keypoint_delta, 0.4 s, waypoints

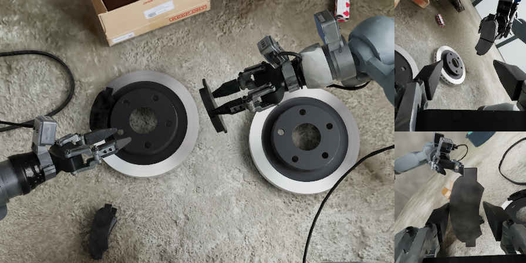R 32 1014 275, -93 22 -29, -9 63 77, 47. L -138 1022 218, 86 29 43, 47 -78 -42, 67. Camera 1331, 0 98 22, 100 0 0

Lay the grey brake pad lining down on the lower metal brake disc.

R573519462544622520553556456 L490518463485605467434587441
